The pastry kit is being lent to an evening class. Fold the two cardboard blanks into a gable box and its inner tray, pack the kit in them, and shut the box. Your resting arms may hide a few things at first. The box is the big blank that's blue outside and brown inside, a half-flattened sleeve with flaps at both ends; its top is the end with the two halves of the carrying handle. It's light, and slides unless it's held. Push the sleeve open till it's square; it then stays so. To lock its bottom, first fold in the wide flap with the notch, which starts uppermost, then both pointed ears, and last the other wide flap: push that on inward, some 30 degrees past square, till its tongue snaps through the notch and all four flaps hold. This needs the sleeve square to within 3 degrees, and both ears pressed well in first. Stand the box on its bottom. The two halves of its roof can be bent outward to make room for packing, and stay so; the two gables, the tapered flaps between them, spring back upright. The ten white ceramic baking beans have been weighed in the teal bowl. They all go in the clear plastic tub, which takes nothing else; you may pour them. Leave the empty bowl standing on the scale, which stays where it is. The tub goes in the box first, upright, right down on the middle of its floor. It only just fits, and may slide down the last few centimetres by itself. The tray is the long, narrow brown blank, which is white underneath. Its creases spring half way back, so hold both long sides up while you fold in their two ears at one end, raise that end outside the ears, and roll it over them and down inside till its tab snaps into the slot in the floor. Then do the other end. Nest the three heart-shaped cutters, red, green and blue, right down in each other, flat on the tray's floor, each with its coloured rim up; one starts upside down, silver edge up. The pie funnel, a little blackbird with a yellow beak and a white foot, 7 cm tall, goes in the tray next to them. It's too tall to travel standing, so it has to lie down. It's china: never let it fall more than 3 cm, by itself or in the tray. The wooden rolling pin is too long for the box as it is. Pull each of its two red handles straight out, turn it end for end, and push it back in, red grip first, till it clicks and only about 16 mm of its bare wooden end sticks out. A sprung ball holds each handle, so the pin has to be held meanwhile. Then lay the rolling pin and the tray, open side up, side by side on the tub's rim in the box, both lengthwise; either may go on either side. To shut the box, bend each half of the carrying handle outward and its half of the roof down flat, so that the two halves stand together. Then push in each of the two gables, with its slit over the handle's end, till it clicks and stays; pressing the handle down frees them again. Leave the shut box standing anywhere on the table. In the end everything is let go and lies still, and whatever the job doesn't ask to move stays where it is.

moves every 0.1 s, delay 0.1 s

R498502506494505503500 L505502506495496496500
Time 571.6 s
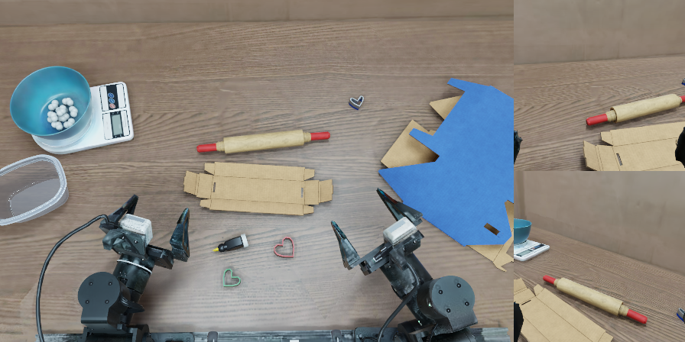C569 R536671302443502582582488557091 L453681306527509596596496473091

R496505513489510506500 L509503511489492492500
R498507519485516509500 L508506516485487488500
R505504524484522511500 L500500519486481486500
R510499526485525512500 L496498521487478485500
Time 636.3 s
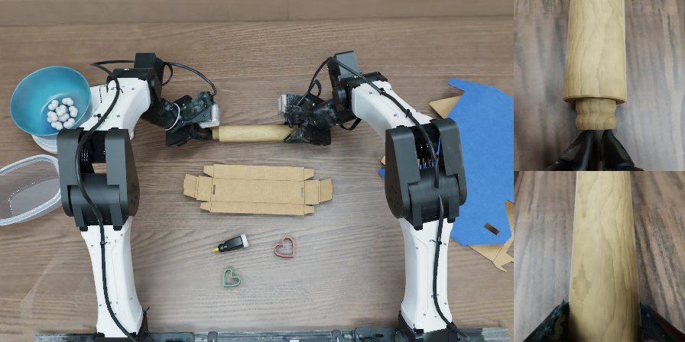C569 R510722357433574496495502600036 L469722358564577500502498400005

R497501498 L510491500501502495500
R497502498 L510491501502502495500
R497502498 L510491502502502495500
R497502498 L510491501502502496500
R497502497 L510491501502502496500
R497502498 L510491500502502496500
R497502497 L510491500501502496500
R497502498 L510491500501502496500
R503495509499504503490 L499483494502502496509
R509488519500508504490 L488475489502501496509
R509488519500508504490 L488477489502501496505
R510492526499513505490 L488476486502501497516
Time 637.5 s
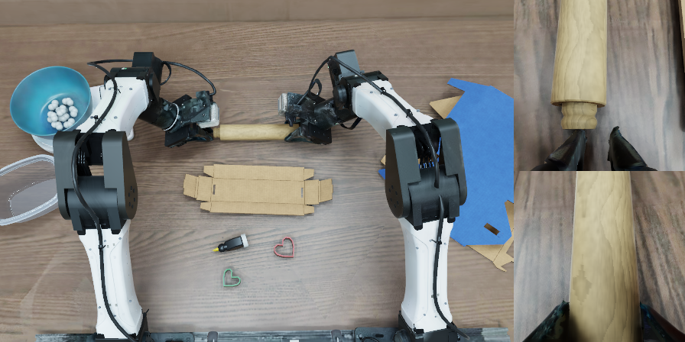C569 R511722358434575496497502600036 L471716356567574499501499400013

R512496532499517506490 L483482481500500503516
R511496536498519507490 L482488476496494508520
R512497535497520508490 L484491477495488512513
R513499528498516507490 L484501481492482515512
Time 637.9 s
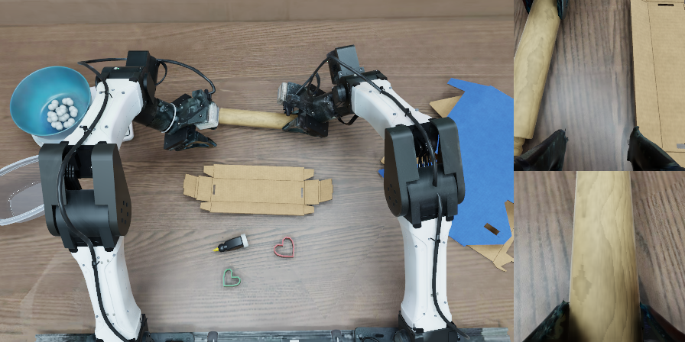C569 R510722365433574506508500600036 L474704349572569499499500400038

R514501520498512506490 L482511487489476518506
R514501513497508505490 L478521491485472520508
R514501509498506505490 L476525492483470521505
R514501508498505504490 L474525494484468521507
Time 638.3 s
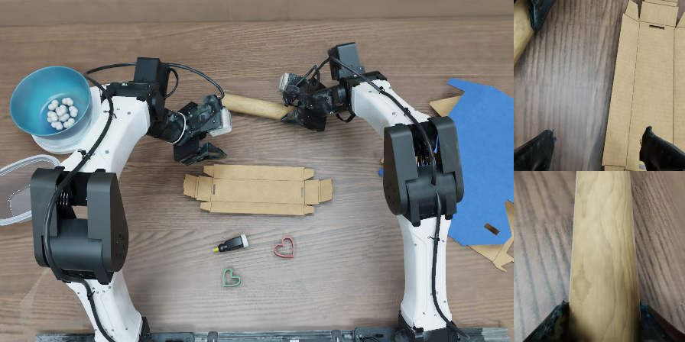C569 R510722370432572512517500599036 L479701342568573505514494401051

R514502507498505504490 L474524496485468521505
R514501507498504504490 L473522497486467521507
R514502506498504504490 L473522498487467522505
R513501506499503503518 L472521500487466522507
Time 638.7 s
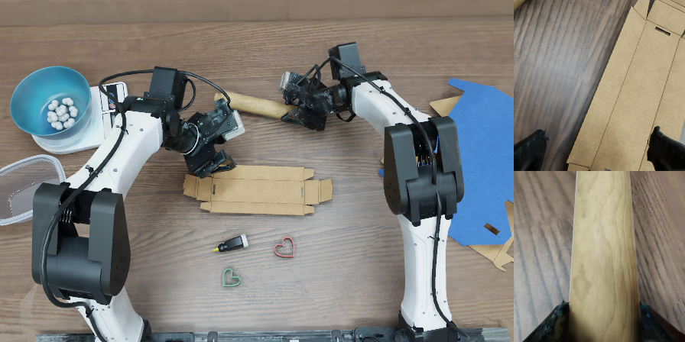C569 R510722370431571512519501598036 L481703338558581509536484408059

R511502504499503502518 L472520503488466522505
R505500502500501501512 L471521504489466522507
R496494499 L471522503489466523505
R493494497 L471522504490466523507
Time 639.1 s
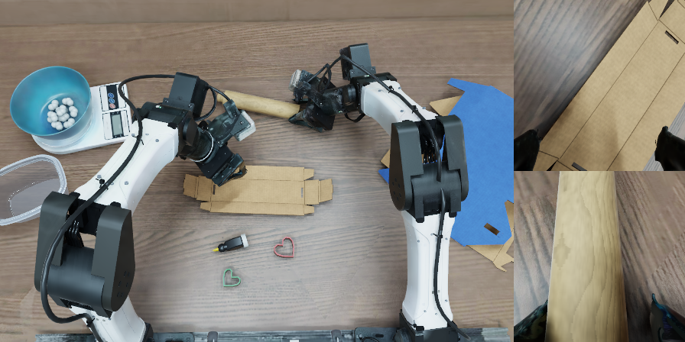C569 R515724373431571514523502597053 L483704334547588510557478421068

R494494498 L471520505490466523505
R495494498 L470518504491466523507
R496494498 L471517506492466523505
R496494498 L472515509493466523506
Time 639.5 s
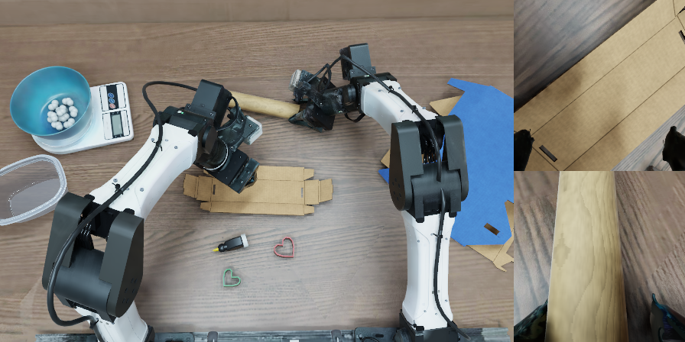C569 R515724373431571514523502597053 L485707329534594507576476440077

R496494498 L473514510493467523500
R496494499 L470516514496474521500
R497494499 L469519514497476520505
R498495500 L469519513496477520505
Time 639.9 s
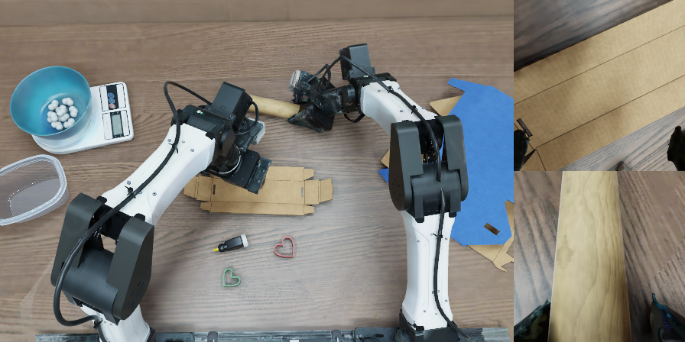C569 R514724372430571514522503597053 L487707326525597505589479460083

R499494500 L471518512496477521500
R500495501 L471517512496477521505
R500495501 L469516511496476521505
R500495502 L468516512497476521500
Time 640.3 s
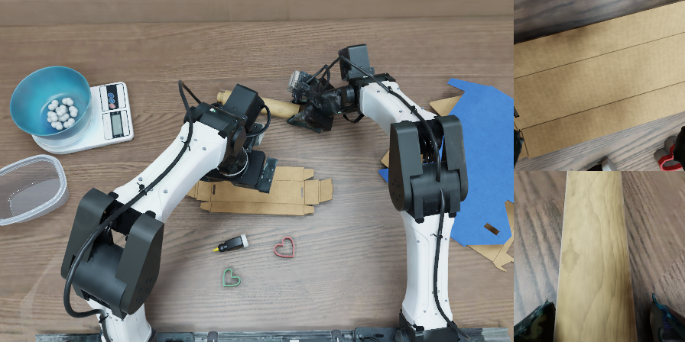C569 R514723372430570514522503598053 L488707323517598500596483476089

R500496501 L468516515499482519500
R500498501 L468515517501487517500
L468515519502491515500
L468514519503493515500
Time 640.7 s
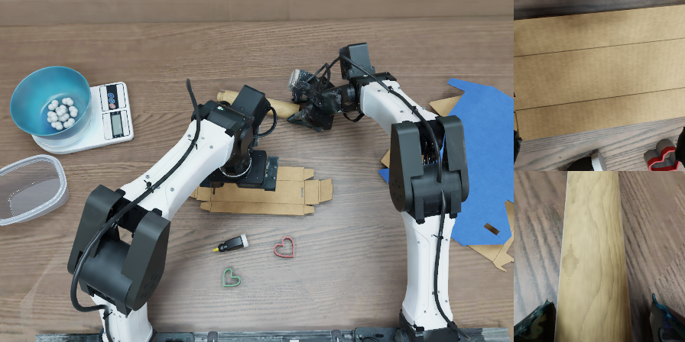C569 R514722372430570514522502598053 L488707322513599497598487488090

L468514518503494515500
L468514518502495515500
L471513516502496514500
L474508513503497512500
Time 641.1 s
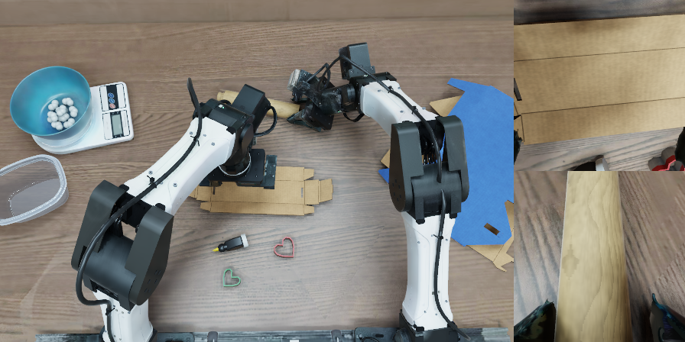C569 R514722372430570514522502598053 L486710323509600497599490491090

L481503509504498509500
L487500507504499507500
L491500504502500505500
L494500503501500503500
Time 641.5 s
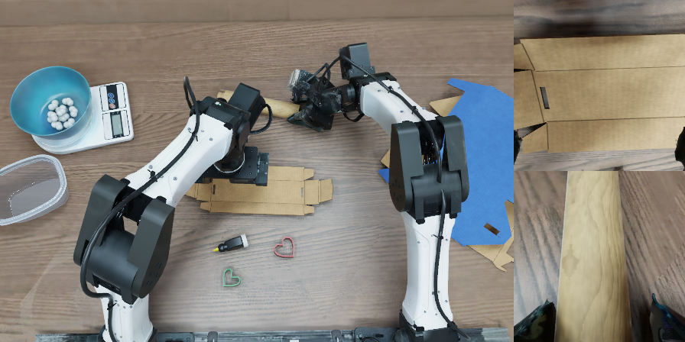C569 R514722372430570514522502598053 L481711325502600499600498493090

L497500502
hold
hold
hold
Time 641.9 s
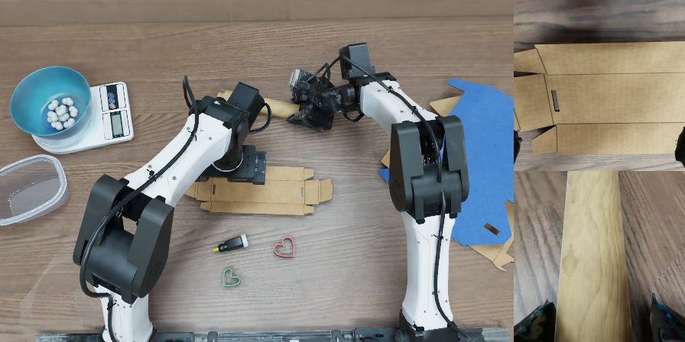C569 R514722372430570514522502598053 L480711326500600500600500493090

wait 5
R501485500
R502470500
R503455502502500500500
R502452508506500501500
R501460496509499501508
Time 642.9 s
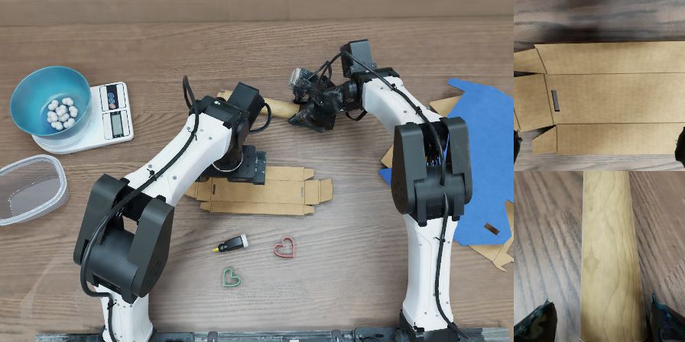C569 R514717370431571511522506597053 L480711326500600500600500493090

R501475478508497500508
R501487461506495499500
R500496468503496499500
R500499467504495499508
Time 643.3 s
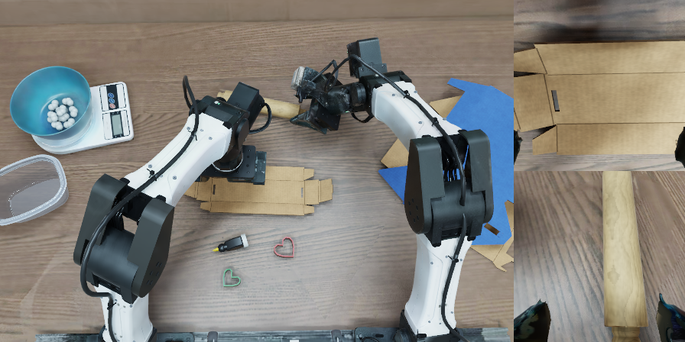C569 R514708364430569516519497598060 L480711326500600500600500493090

R502499464506495499508
R503499457507495499500
R502496456508495499508
R502496455508495498508
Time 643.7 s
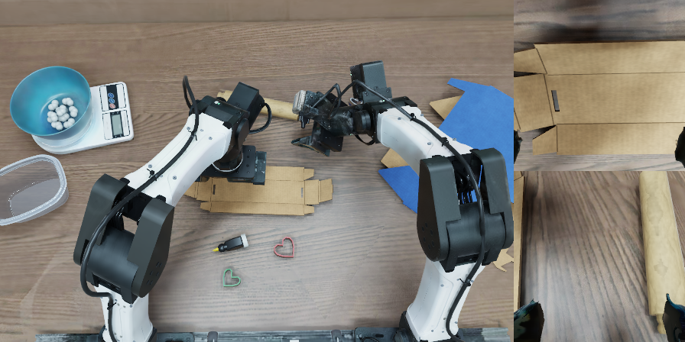C569 R515707352429568518515489598070 L480711326500600500600500493090

R502498455507494498500
R503500456507495498508
R503502457507495498508
R503502460506496498500
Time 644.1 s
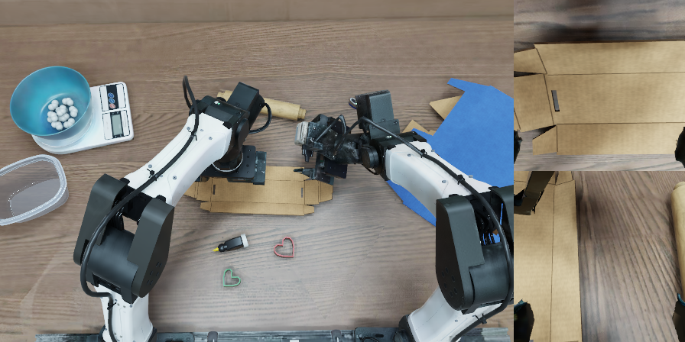C569 R515704337428566521509480598081 L480711326500600500600500493090

R503503471505496498500
R503503477504497498509
R504505479504498498509
R503505480503498498500
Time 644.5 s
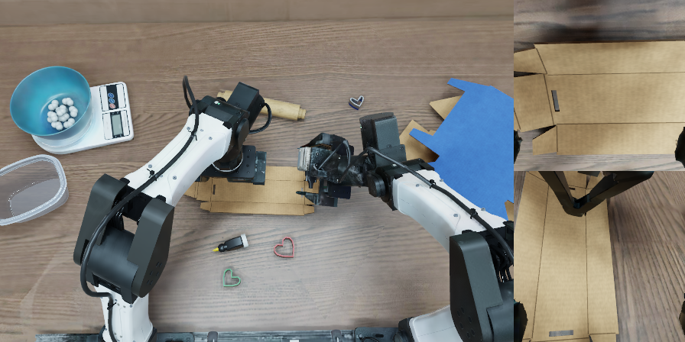C569 R516703327427565522505473596089 L480711326500600500600500493090

R503505483502499498500
R503505487502499498500
R503505488
R503505489
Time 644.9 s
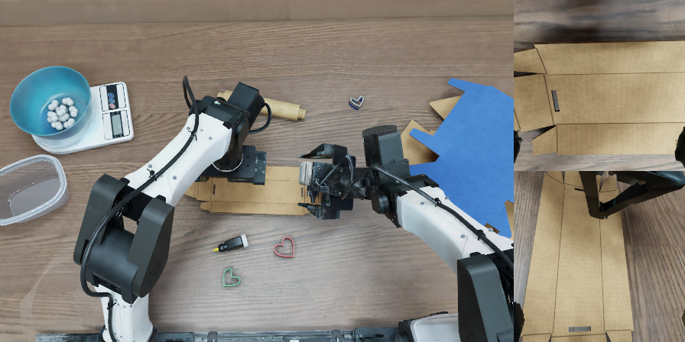C569 R516703322427564523504470595090 L480711326500600500600500493090

R503506489501499498500
R503506489
R502506491
R502506494
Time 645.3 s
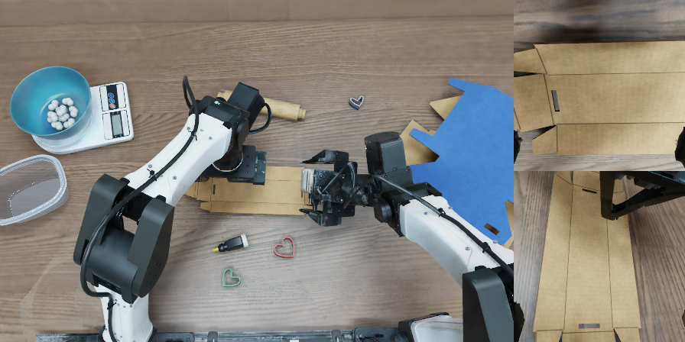C569 R517702319427564524503468595090 L480711326500600500600500493090

R502506497
R502507497
R502507497
R502507497
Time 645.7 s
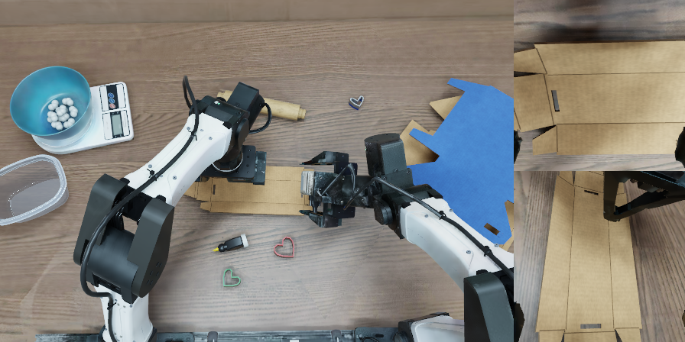C569 R517702319427564524502467595090 L480711326500600500600500493090

R501506498
R501504499
R501503499
R500503500
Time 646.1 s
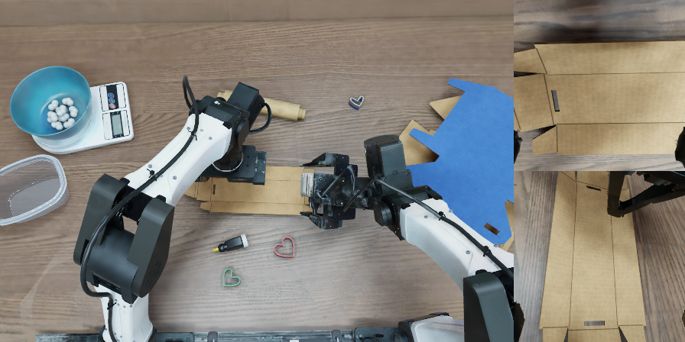C569 R517703318428565524502468595090 L480711326500600500600500493090

R500502500
hold
R500502500
hold
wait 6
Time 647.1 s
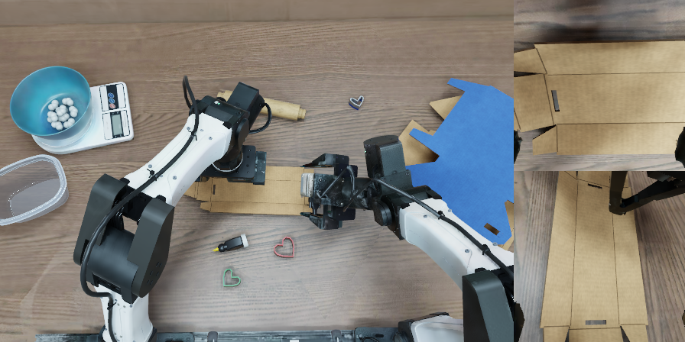C569 R517704318428566523502468595090 L480711326500600500600500493090

hold
R498512497 L505513497500499504490
R496522494499499500500 L508525495499499507490
R497530489496499499500 L509531492498499508495
R497527489495500498500 L509529491499499508500
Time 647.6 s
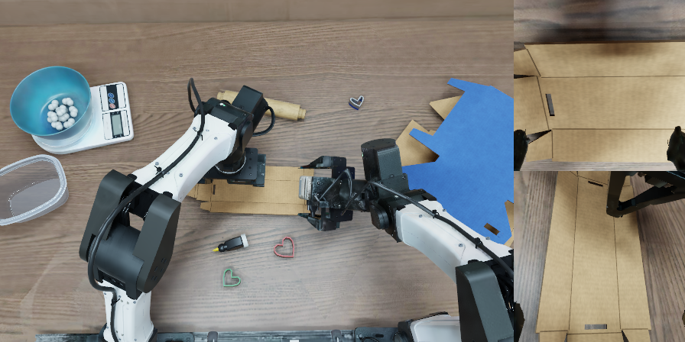C569 R516708318428565524501467594090 L481715326497600498600503493081

R498518493497500499500 L504521492500498507500
R499515497 L500517493500497506500
R501514499 L497516494500498505500
R501514498497502500500 L497515494499498504500
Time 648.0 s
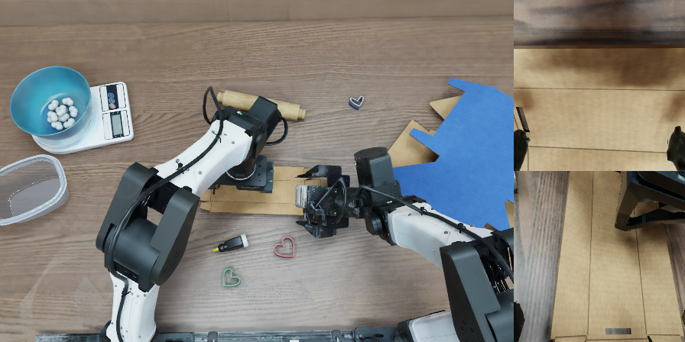C569 R515714316428566522500468595090 L483720325493600498600507494081

R501512498498502500500 L497514493499499503500
R501511498498502500500 L498513493
R501510500 L498512493
R500508503499502500500 L499512493
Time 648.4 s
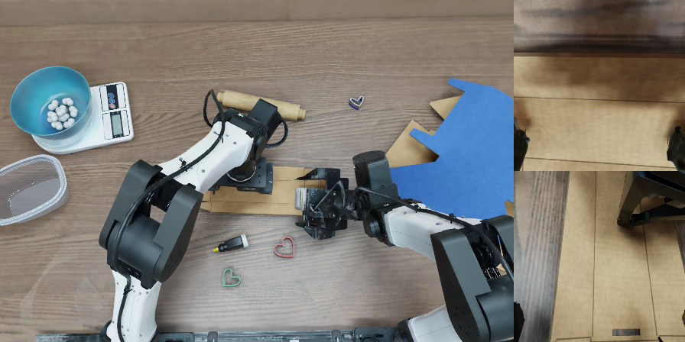C569 R516718316428566522500468595090 L483723325492600498600508494081

R499506504500502501500 L499512493
R500503502 L499512493
R501503499 L499512493
R501502498 L499512493
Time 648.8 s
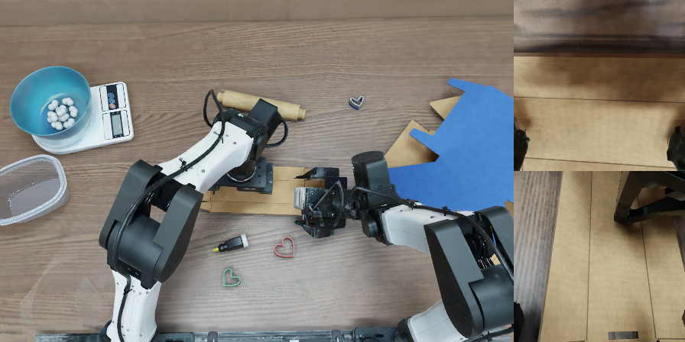C569 R515719317428565524500466594090 L483723325492600498600508494081

R501502499 L498512493
R500502499 L499512493
L499512493
L499512493
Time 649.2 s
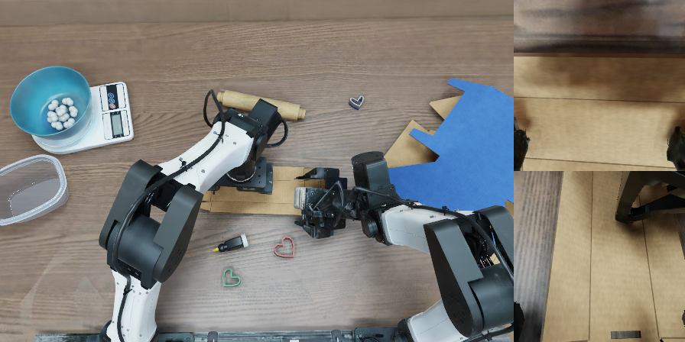C569 R515719317428565523501467594090 L483723325492600498600508494081

L499512493
L499512493
L499512493
L498512493
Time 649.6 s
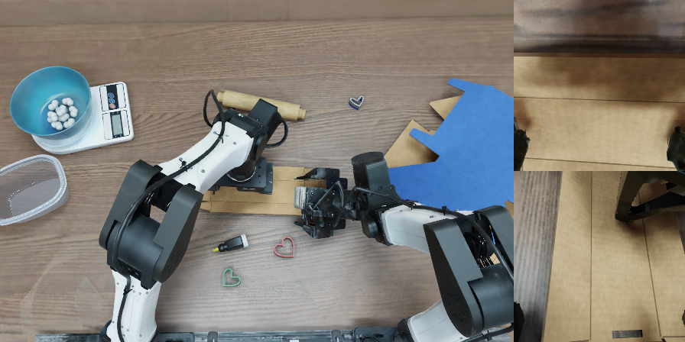C569 R515719317428565523502468595090 L483723325492600498600508494081

L499512493
L499512493
R502499507 L498512492498499502500
R503499515501501500500 L498513492498499503500
R502493519 L498513492498499503500
R502489521503500500500 L498513492498499502500
R503486521504501500500 L498513492498499503500
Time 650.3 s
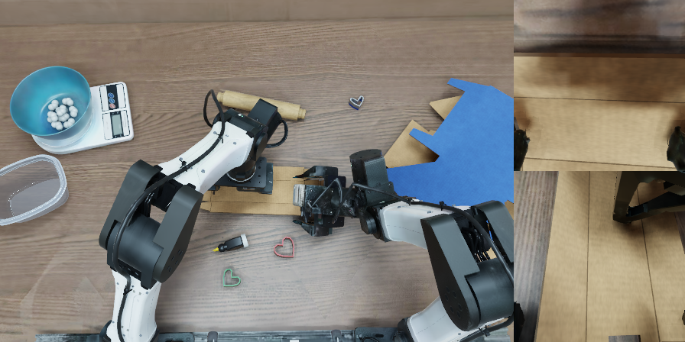C569 R515720318428565522502470595090 L483723325492600498600508494081

R503483522505501500500 L498513492498499503500
R504486520502500500500 L498513492498499502500
R504488521501500500500 L498513492498499502500
R503488524501500500500 L498513492498499503500
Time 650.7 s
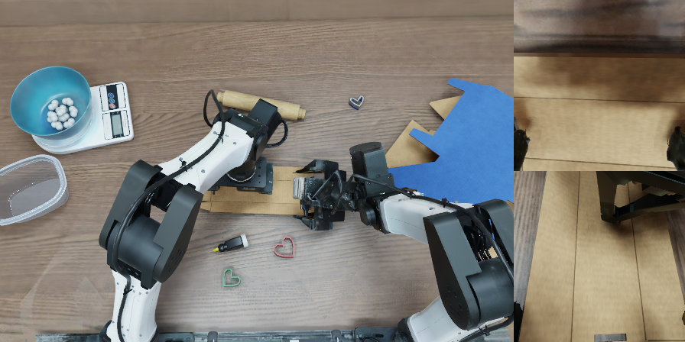C569 R515719320428567520502472596090 L483723325492600498600508494081

R503488525500500501500 L498513491498499503500
R503487526500500501500 L498513491497500503500
R501487527499500502500 L498513491497500503500
R500488526497499502500 L498513490497500503500
